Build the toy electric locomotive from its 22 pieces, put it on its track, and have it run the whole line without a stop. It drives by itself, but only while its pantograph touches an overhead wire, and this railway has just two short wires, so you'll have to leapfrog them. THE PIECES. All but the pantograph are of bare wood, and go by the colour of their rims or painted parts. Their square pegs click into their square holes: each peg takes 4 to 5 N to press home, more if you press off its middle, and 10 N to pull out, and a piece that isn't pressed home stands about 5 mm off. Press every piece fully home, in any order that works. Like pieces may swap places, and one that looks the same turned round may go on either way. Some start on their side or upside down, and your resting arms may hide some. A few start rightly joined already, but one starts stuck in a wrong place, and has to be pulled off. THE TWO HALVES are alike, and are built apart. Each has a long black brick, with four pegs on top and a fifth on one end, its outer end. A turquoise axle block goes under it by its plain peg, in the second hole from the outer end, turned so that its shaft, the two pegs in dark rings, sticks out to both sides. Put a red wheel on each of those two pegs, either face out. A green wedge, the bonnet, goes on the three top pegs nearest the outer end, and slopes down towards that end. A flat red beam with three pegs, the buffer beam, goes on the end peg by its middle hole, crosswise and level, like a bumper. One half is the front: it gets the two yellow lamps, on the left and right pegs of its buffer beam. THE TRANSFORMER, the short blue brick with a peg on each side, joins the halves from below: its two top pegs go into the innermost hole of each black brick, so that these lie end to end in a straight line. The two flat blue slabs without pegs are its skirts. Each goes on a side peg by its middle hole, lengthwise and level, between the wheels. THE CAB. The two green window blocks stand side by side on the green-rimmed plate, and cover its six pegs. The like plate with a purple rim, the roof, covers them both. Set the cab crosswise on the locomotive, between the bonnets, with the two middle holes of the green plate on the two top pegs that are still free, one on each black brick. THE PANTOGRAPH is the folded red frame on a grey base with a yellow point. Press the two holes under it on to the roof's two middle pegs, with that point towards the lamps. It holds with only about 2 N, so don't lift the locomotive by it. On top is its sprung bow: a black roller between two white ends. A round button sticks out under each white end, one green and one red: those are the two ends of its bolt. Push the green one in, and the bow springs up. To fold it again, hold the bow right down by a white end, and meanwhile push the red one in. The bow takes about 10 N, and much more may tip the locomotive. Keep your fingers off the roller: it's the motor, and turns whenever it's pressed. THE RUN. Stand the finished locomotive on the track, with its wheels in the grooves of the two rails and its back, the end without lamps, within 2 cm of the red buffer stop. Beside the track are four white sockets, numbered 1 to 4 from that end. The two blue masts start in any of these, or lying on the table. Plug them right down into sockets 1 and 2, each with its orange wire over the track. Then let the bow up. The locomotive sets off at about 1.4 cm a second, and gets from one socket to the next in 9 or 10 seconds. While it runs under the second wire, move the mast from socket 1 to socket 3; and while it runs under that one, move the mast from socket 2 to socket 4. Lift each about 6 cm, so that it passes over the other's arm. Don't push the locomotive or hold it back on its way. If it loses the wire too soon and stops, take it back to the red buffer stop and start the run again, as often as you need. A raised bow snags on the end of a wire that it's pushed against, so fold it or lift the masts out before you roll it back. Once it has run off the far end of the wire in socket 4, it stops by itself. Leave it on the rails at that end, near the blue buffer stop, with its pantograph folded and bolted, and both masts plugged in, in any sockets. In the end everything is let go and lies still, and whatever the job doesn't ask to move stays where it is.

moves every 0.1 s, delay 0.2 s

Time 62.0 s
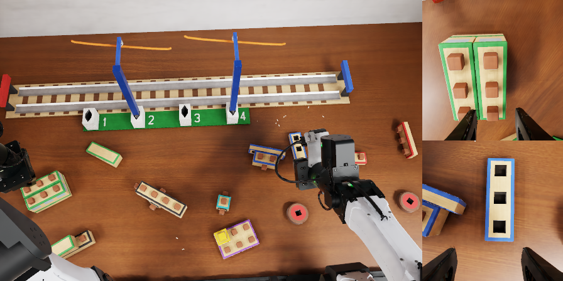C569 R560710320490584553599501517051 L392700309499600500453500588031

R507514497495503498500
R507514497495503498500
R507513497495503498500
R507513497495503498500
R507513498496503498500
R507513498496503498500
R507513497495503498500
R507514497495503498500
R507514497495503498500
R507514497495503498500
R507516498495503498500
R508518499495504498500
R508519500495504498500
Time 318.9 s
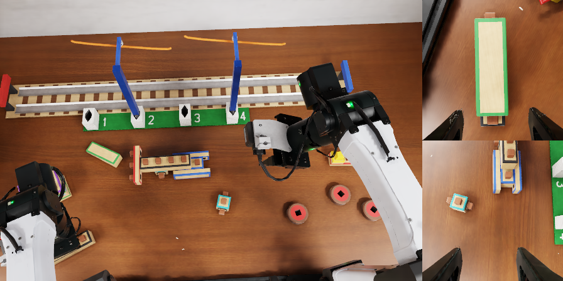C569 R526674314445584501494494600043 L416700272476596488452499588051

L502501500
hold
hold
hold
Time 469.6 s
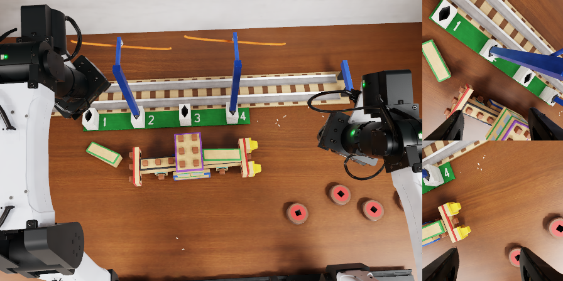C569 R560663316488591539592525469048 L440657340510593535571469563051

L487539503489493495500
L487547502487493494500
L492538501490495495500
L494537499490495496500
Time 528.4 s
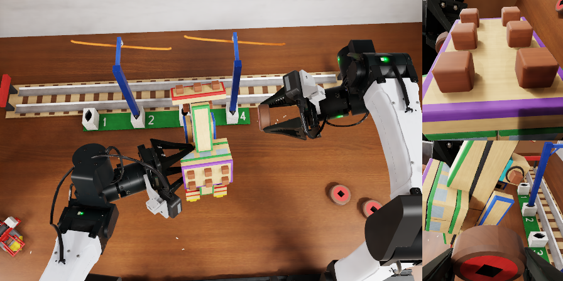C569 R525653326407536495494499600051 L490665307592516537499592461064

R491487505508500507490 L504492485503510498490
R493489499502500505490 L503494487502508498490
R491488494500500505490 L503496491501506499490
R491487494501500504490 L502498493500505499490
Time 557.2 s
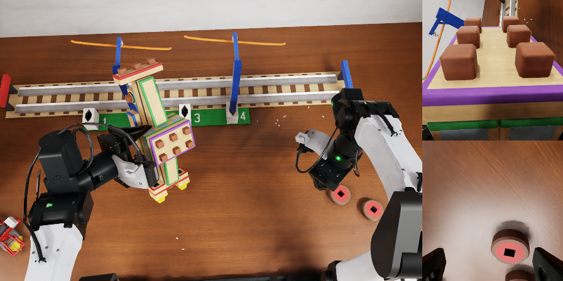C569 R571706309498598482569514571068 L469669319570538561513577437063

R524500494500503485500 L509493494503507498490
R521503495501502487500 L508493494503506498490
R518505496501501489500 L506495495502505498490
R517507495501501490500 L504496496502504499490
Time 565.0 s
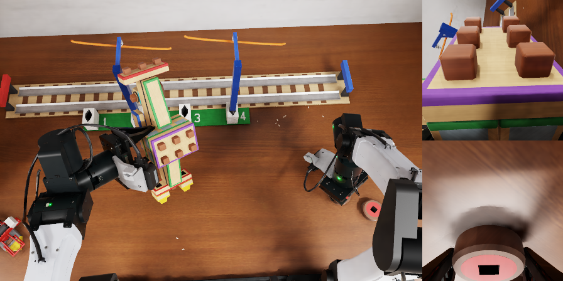C569 R584721303518597483575498566050 L471667317574535557511578438063

R499503499499499501460
R499503500
R499502499
R499502499
R499502499
R499502499
R499502499
R499502499
R499502499
R499502499
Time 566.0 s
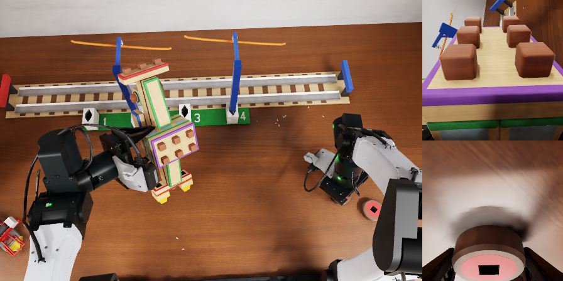C569 R584721303517597482575498566051 L471667317574535557511578438063

hold
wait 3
R500498499500500499490 L501499500501500500490
R500495499 L502499500502501500490
R500489500502499497490 L503498501504501500490
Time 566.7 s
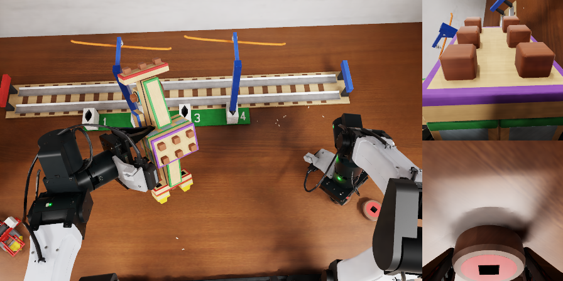C569 R584722303517597482575499566051 L471667317574535557511578438063

R500482501504499496490 L505499500505502500490
R500473502504500497490 L508500499506504499490
R501467505504500498490 L511503496506505498490
R497468511504499502490 L514505494507506498490
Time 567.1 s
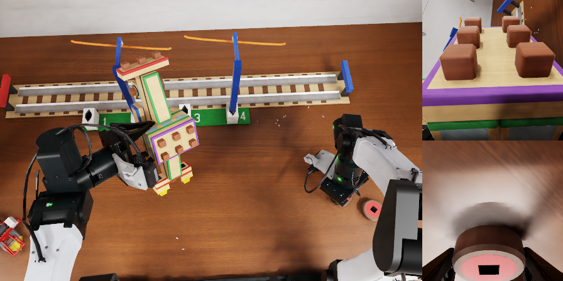C569 R584720301518597481575500566051 L472663319575530559510583445063

R494471518505497505490 L516507492508507497490
R486476520505494510490 L518505489510509497490
R478480520505490514490 L519504487511509497490
R471483520505488519490 L520504483511510497490
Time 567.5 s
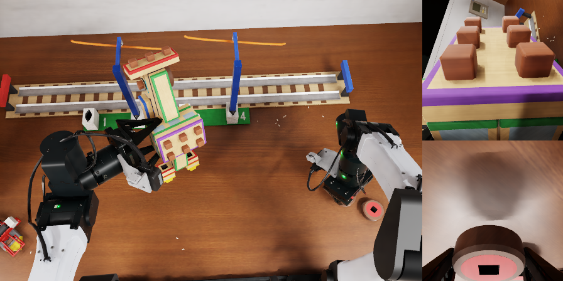C569 R583714301516596478574503568051 L476659319580518557507592461063

R466484519504486522490 L519505481511510497490
R463483518504485523490 L517506479510509497490
R461483518504484524490 L516506478510509497490
R459481518505484525490 L514508478508507497490
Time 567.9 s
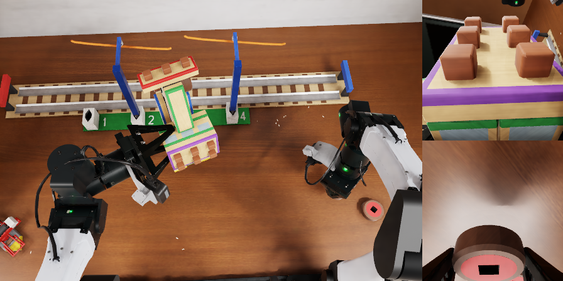C569 R577710304502598480565514574051 L483654314588503547505599485063

R459480519506484525490 L512509479507506497490
R458477518507484526490 L508511483504503497490
R458475518508484526490 L505510488502501497490
R458473517509484526490 L502511495498498497490
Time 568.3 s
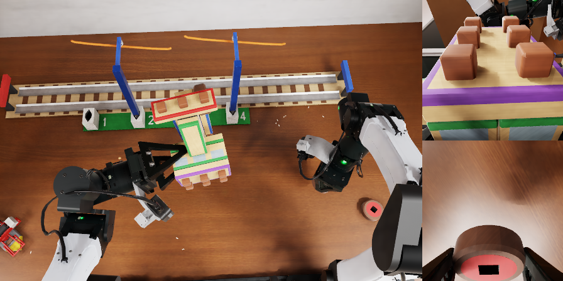C569 R568707308483596479550526583051 L489651304595492531506600506063

R457472517509484526490 L500511500496496497490
R458470517510485526490 L498511506494493497490
R458469517510486527490 L497511509493491497490
R459466516511487527490 L496510512493490496490
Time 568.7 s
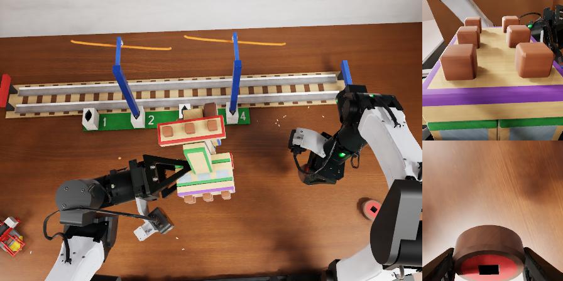C569 R557702311464591480530532590051 L491651298597490522507599514063

R459464516512487527490 L496509512493490496490
R460462515513487527490 L496509513493490497490
R461461515514488527490 L496510514492490497490
R462459515514489528490 L496509514492490497490
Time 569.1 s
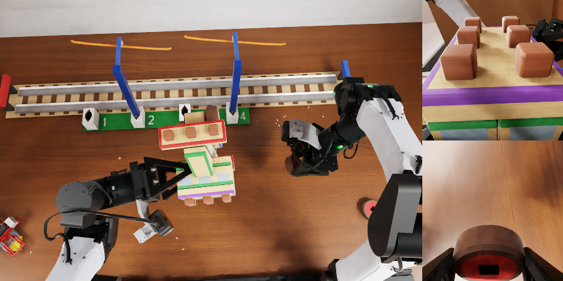C569 R548696315446582481512530595051 L491651297597490521507599514063

R462457515515490528490 L495508514493490497490
R463456516516490528490 L495508514493490497490
R464454515516491528490 L496508514494490496490
R467454514516492527490 L496508514494489496490
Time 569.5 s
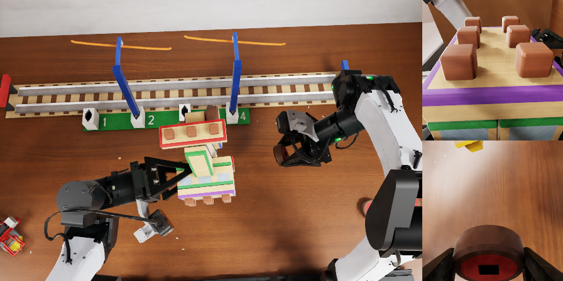C569 R539687319430569482496521598051 L492652297597491521507599513063

R470455513515494525490 L495509514492489496490
R477464510512496519490 L495509515491489497490
R479467509511497517490 L495509515492489497490
R480469508509497516490 L495507514494489496490
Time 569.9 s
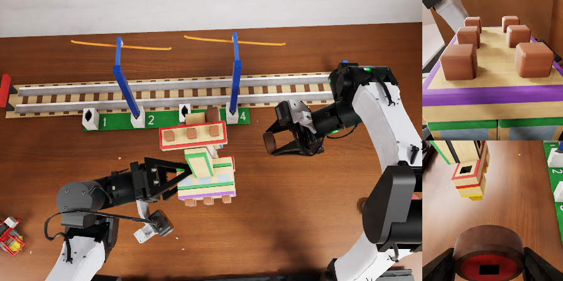C569 R532678322417554484485506599051 L492652297597490520507599514063

R482473506507497513490 L495505513495489496490
R481477504506498511490 L495506514494489496490
R480481502505499509490 L495508515492489497490
R480482502505499507490 L495508515493489497490
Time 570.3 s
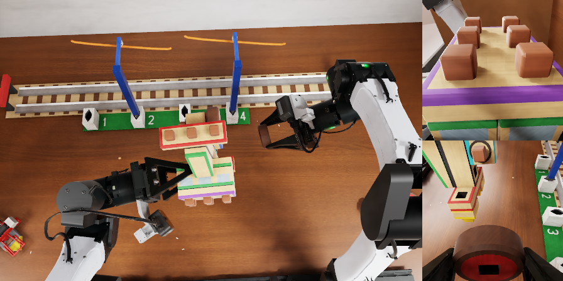C569 R528673324412546485483498598051 L492651297597490520507599514063

R481482498502500506490 L495507514493489497490
R486483496500500505490 L495505514495489496490
R487484494499501505490 L495505514495489496490
R486484494500501505490 L495506514495489496490
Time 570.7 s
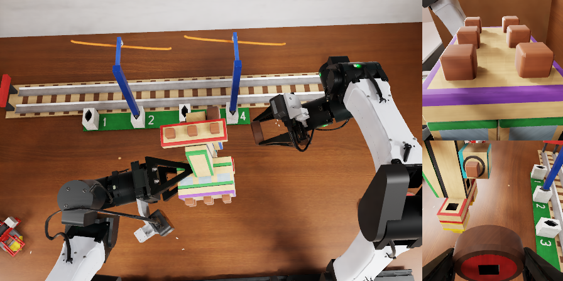C569 R524672326411544486481492598051 L492652297597491520507599511063

R484484492500500504490 L495508514493489497490
R485481491499500504490 L495508514493489497490
R488481492500500504490 L495508514493489497490
R491481493500501504490 L495506514495489497490
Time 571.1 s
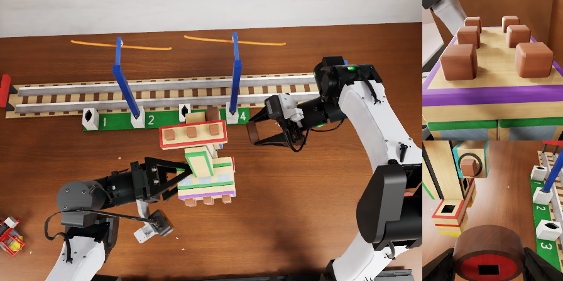C569 R522673326411543486481493598051 L492652297597491520507599512063

R493482493500501504490 L495506514495489497490
R493481492501500504490 L495506514495489496490
R493481493501500504490 L495506514495489497490
R493481493501500504490 L495506514494489497490
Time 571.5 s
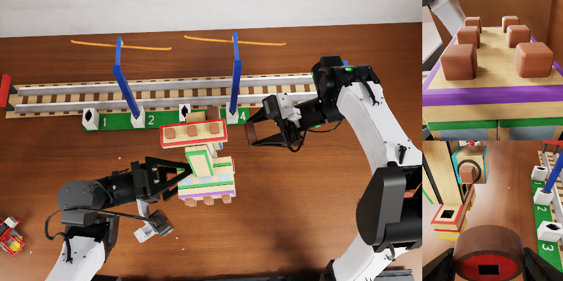C569 R521673326411543486482494598051 L492652297597491520507599512063

R493481493502500504490 L495507514494489497490
R493482494502500504490 L495505513496489496490
R493481493501500504490 L495505514496489496490
R493482493501500504490 L495506514494489497490
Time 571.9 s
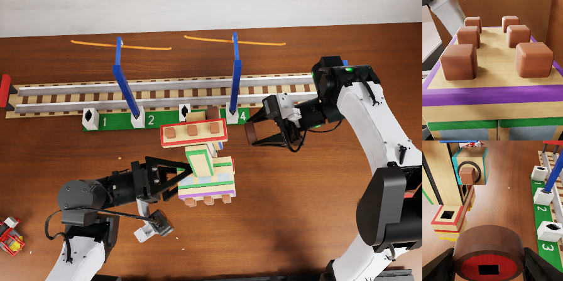C569 R521673326411543486482494598051 L492652297597491520507599512063

R493482494502500504490 L495509515492489497490
R493482494502500504490 L495507514493489497490
R493482493501500504490 L495505514496489496490
R500500500500500500490 L500500500500500500490
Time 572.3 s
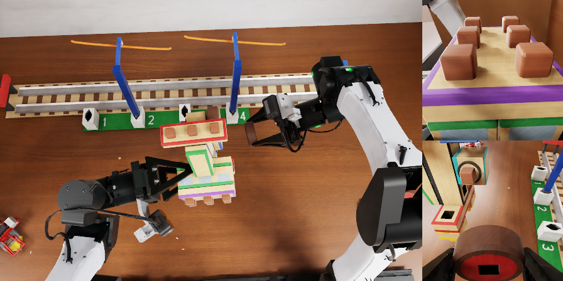C569 R521673326411543486482494598051 L492652297597491520507599511063

L500500500500500500490
L500501503
R497498498 L498498510498494498490
R497498498 L497497514498491497490
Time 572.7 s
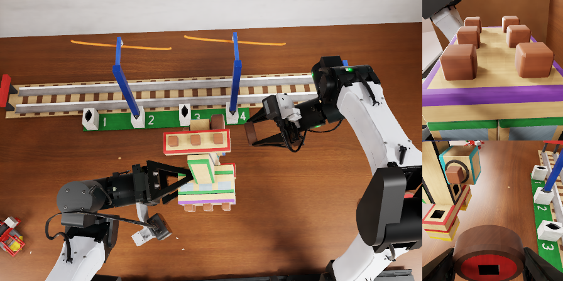C569 R521673326411543486482494598051 L492653294599492514506599513063

R498498499 L497496516498490497490
R498498499 L497496517498489497490
R498498499 L497496517498489496490
R498498499 L497494517499489496490
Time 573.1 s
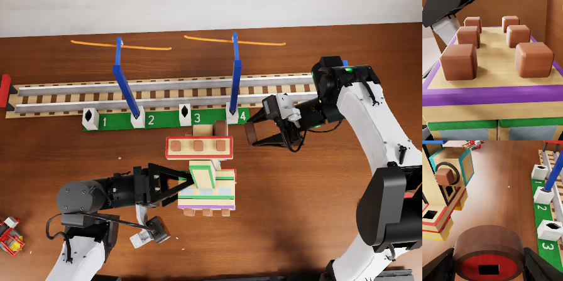C569 R521674326411543486482494598051 L492653293599493511505599512063

R497498498 L497495517499489496490
R497498499 L497496518497489496490
R498498498 L497497518497489496490
R499495498 L497497519497489496490
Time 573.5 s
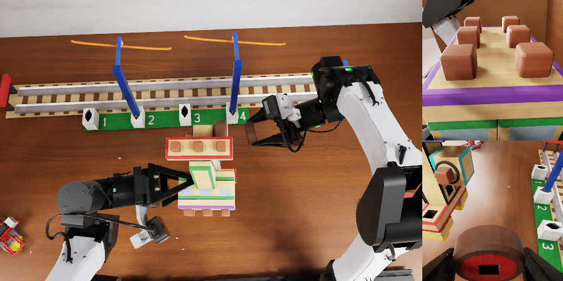C569 R521674326411543486482494598051 L492653293599493511505599514063

R501493498 L496497520496488496490
R502490498500499502490 L496497521495487496490
R504487498501499503490 L496497522495486495490
R506484502503500504490 L496496523496485495490
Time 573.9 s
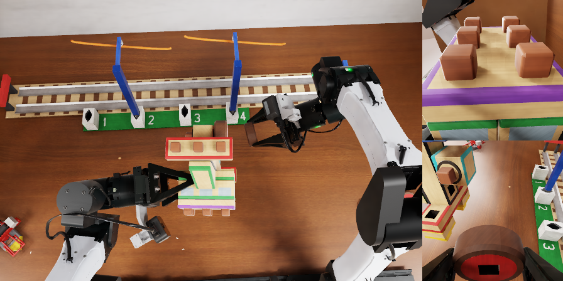C569 R521673325411543485481495598051 L492653293599493511505599514063

R506480504505500505490 L495495524497484495490
R503479504505500505490 L495496524496483495490
R499480504506500505490 L495496524496483494490
R492483504505501505490 L494496525497483494490
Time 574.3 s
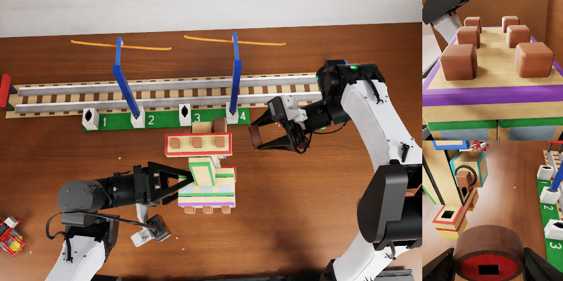C569 R523672323411542483480497598051 L492653294599493513505599512063

R489485503504501504490 L494496524497483494490
R487485501502501504490 L494499524495483495490
R487485496499501504490 L493501525494483495490
R485485494499501504490 L493501525494482495490
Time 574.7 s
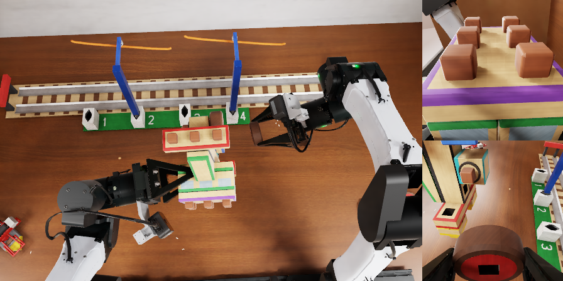C569 R523672325410542485481493598051 L492652296598491518507599512063

R485485493499501504490 L492500524495482494490
R488483491499501503490 L492500522496483495490
R491481492499501504490 L492501521496483495490
R493481493500501504490 L492503521495483495490
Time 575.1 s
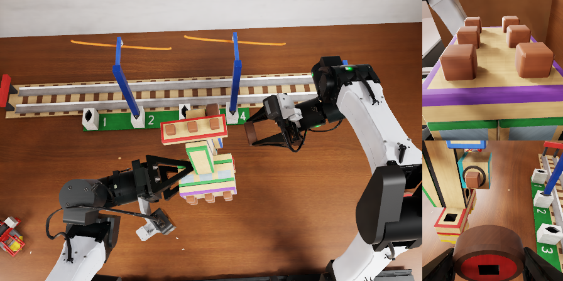C569 R521673325410542485481493598051 L492652298597490523507599510063

R494482494501500504490 L492503519495485496490
R494483494501500504490 L492504517495486496490
R494482494502500504490 L493503515496487496490
R494482494502500504490 L493503515497487496490
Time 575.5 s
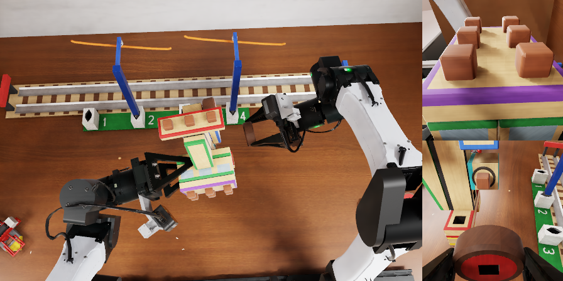C569 R520672325410542486482494598051 L492652300596490527508599509063

R494482494501500504490 L493503514497488496490
R494483494501500504490 L493504514496488497490
R494483494502500504490 L493505514495488497490
R494483494502500503490 L493505514495488497490
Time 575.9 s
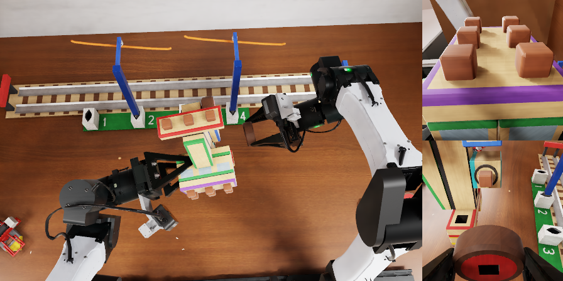C569 R520672325410542486482494598051 L492652300595489528508599510063

R494483494501500503490 L493503514497488497490
R494482494501500503490 L493503514497488497490
R494483494502500503490 L493503514497488497490
R494483494502500504490 L493503514497488497490
R494482494502500503490 L493503514497488497490
R494483494502500503490 L493503514497488497490
R494482494502500503490 L494504513497489497490
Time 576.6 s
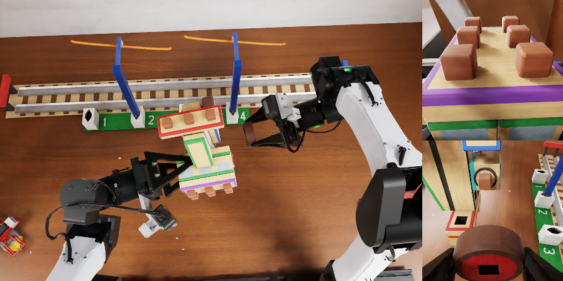C569 R520672325410541486482495598051 L491652301595490528508599509063

R494483494502499503490 L495503512497491497490
R494483494501499503490 L495501510498492498490
R494483494502500504490 L496500509499494498490
R494483495502500504490 L496500508499494498490
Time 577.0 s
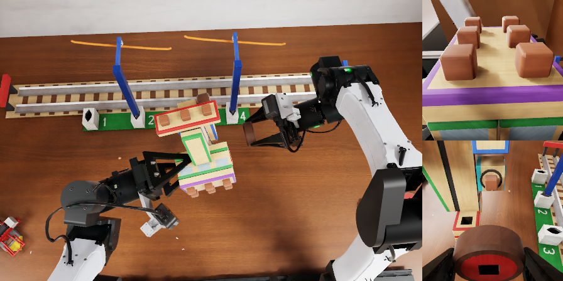C569 R520672325410541486482495598051 L491653302594489533509599507063

R494483495502500504490 L497500507499494498490
R494483494502500503490 L497501508499495498490
R494483494502499503490 L497501507499495498490
R494483494502499503490 L497501507499495498490
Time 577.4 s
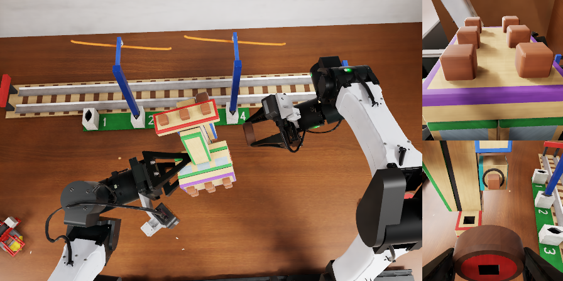C569 R520672325410541486482495598051 L491653302594489534509599508063

R494483495502499504490 L497502508497495499490
R494483495502500504490 L497502508498495499490
R494483495502500504490 L497501508498495498490
R494483495502500503490 L497498507500495498490
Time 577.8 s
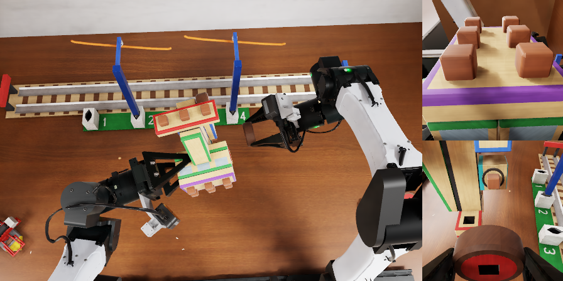C569 R520672325410541486482495598051 L491653302593489534509599507063

R494483494502499503490 L497499507499495498490
R494483494502499503490 L497500508499495498490
R494483495503500504490 L497500508499495498490
R494483495503500504490 L497501508498495499490
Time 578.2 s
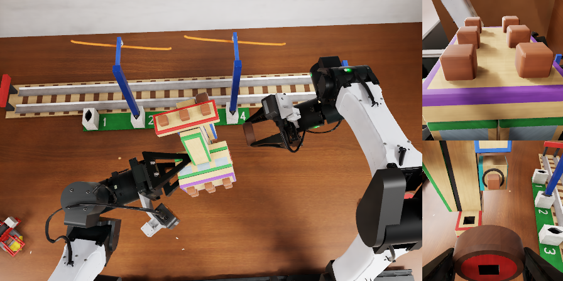C569 R520672325410541485482495598051 L491653302593488534509599508063

R494483494502500503490 L497502508497495499490
R494482494502499503490 L497501508498495498490
R494482494502499503490 L497498507500495498490
R494482495502500504490 L497499507500495498490
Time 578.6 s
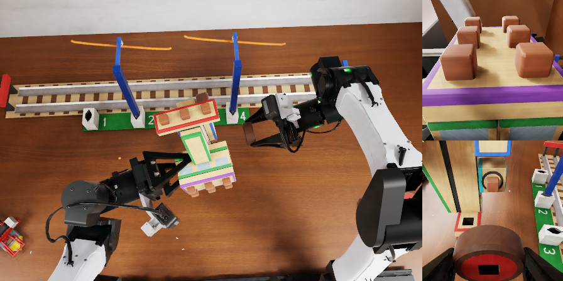C569 R520672325410541486482495598051 L491653302594489534509599507063

R494482495502500504490 L497500508498495498490
R494482495502500504490 L497500508498495498490
R492482495502499503490 L497500508498495498490
R489482495502499503490 L497500508498495498490
R484481495503499504490 L497501508498495498490
R481480495502499504490 L497501507498496499490
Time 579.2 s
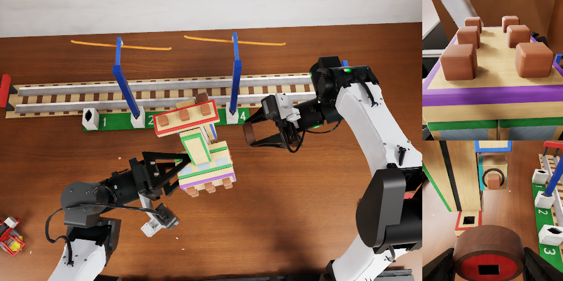C569 R520672325410541485481495598051 L491653302593488534509599508063

R477478492500499504490 L498501505498497499490
R476477490499499504490 L498502504
R480477489498500504490 L498501503
R483478489498500504490 L499502503
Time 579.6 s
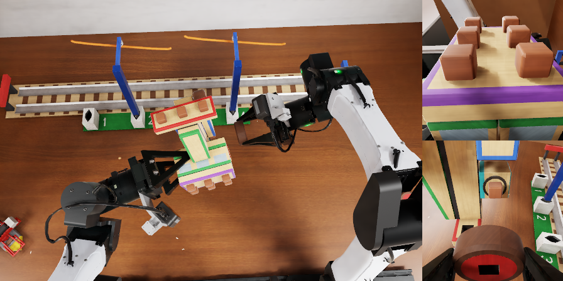C569 R515672326410542485479491597051 L490653303592488536510599508063

R485479490498500504490 L499502503
R485479490498499504490 L499501503
R486479489498499504490 L499502503
R488479490499500504490 L499502503
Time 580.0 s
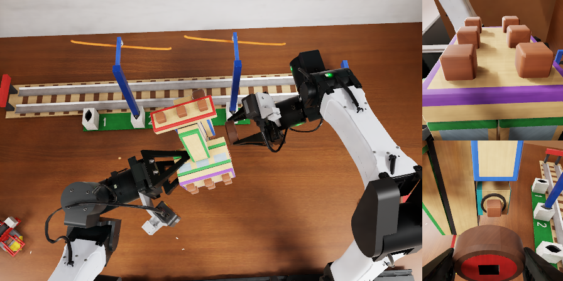C569 R510671325410542484479492597051 L490653303592488537510599508063

R488478491500500504490 L499502502
R488478489499499504490 L499502502
R487479489499499504490 L499502502
R490480490500499504490 L499501503
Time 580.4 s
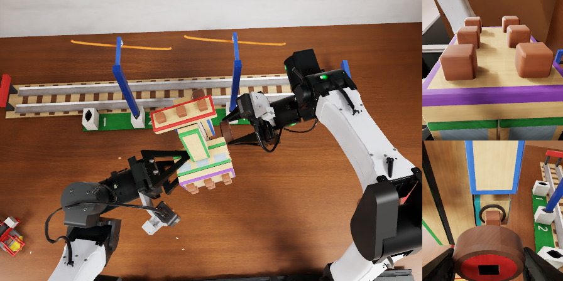C569 R507670325410541484479492598051 L490653303592488537510599508063

R493481491500499504490 L499501503
R495481491500499504490 L499501502
R496482491500499504490 L499501502
R496482491500499504490 L499501502
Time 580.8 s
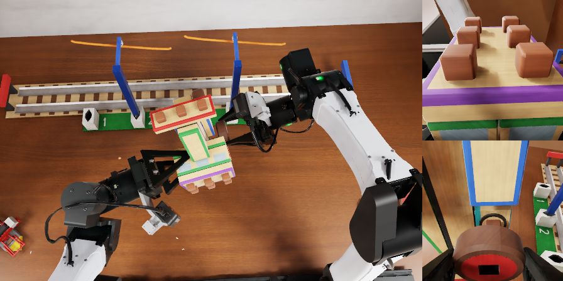C569 R506669325410541484479493597051 L490653303592488537510599508063

R495482491500499504490 L499501502
R496482491500499504490 L499501502
R496481491500499504490 L499501502
R495482491500499504490 L500501501
R495482491501499504490 L500502501
R496482491500499504490
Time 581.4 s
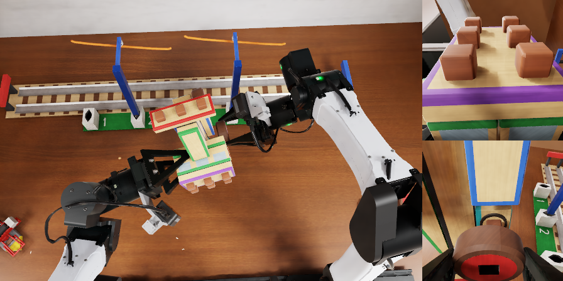C569 R506669325410541484479493598051 L490653303592488537510599508063

R496482491501499504490
R495482491501499504490
R500500500500500500490
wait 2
R498499498
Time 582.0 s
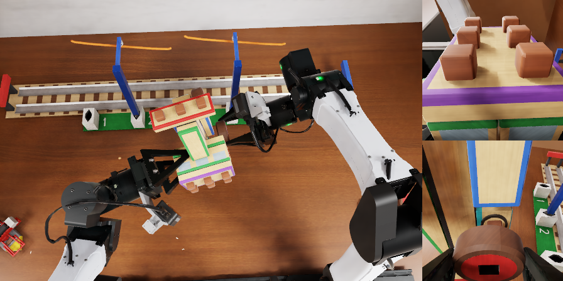C569 R506669325410541484479493598051 L490653304592488538510599507063

R498498498
R499498499
R499498499
R499498499
R499498499
R498498498
R498498498
R499498498
R499498499
R499498499
R499498498
R498498498
R498498498
R499498499
R499498499
R499498499
R499498498
R499498498
R498498498
R498498498
R499498498
R499498499
R499498499
R499498498
R499498498
R498498498
R498498498
R499498498
R499498499
R499498499
R498498498498500500490 L501500499
R498498498497501500490 L502500498499501500490
R498498498496501500490 L503500497498502499490
R498498498495502500490 L504500497497502499490
R498498498495502500490 L503500497497502499490
R499498498496501500490 L502500498
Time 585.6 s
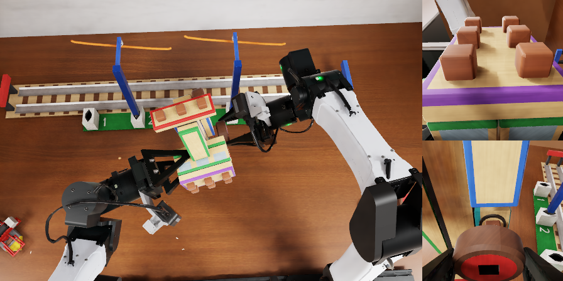C569 R506670325410541484479494598051 L490653303592488537511599506063

R499497498497501500490
R498497498
R498497498
R499497498
